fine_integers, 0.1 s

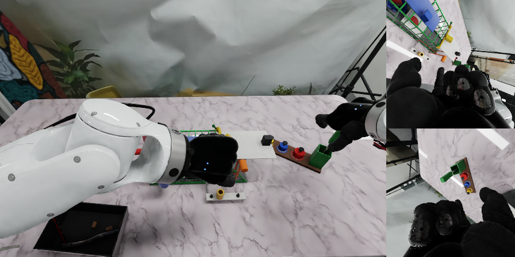R 510 -378 228, 6 -3 -100, -100 5 -6, 57, tips -17 -113 202, -17 -186 198, 4 -124 128, 12 -119 122, 28 -129 114. L 398 -42 250, 46 6 -89, 15 -99 1, 45, tips -35 128 188, -34 182 187, -11 135 117, 3 131 110, 8 131 91. Camera 160 -9 615, 69 1 -73, 2 -100 1
51037,-37814,22816,-21523,22549,-1056,5662,-1651,-11340,20153,-1735,-18579,19776,391,-12422,12751,1170,-11943,12242,2798,-12861,11354,39844,-4222,25039,-30193,-2344,-7424,4522,-3519,12823,18848,-3397,18184,18737,-1105,13534,11675,289,13089,10976,787,13125,9066

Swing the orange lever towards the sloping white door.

50984,-37916,22887,-21488,22606,-1069,5962,-1651,-11340,20153,-1734,-18579,19776,389,-12422,12748,1172,-11943,12243,2799,-12861,11355,39028,2319,26391,-30059,-2438,-7554,5283,-3698,12644,18897,-3538,18354,18784,-1102,13534,11680,288,13089,10975,789,13124,9069
